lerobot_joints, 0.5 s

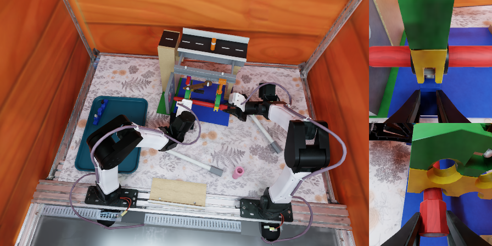R joints 7 106 63 -14 -55 -68, 398 -133 107, 24 84 -48, 96 -13 25, 25. L joints -47 106 46 29 -36 -19, 384 42 83, 90 -12 -42, -13 -99 0, 18. Camera -135 19 940, 47 2 -88, 8 -100 2
{"right_j1.pos": 6.5, "right_j2.pos": 105.6, "right_j3.pos": 63.4, "right_j4.pos": -14.3, "right_j5.pos": -54.9, "right_j6.pos": -68.0, "right_grip.pos": 28, "left_j1.pos": -47.2, "left_j2.pos": 106.0, "left_j3.pos": 46.4, "left_j4.pos": 29.2, "left_j5.pos": -35.8, "left_j6.pos": -18.6, "left_grip.pos": 20}

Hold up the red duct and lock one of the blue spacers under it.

{"right_j1.pos": 6.5, "right_j2.pos": 105.6, "right_j3.pos": 63.4, "right_j4.pos": -14.0, "right_j5.pos": -54.9, "right_j6.pos": -68.0, "right_grip.pos": 0, "left_j1.pos": -46.0, "left_j2.pos": 100.2, "left_j3.pos": 55.6, "left_j4.pos": 5.3, "left_j5.pos": -30.8, "left_j6.pos": -24.0, "left_grip.pos": 0}
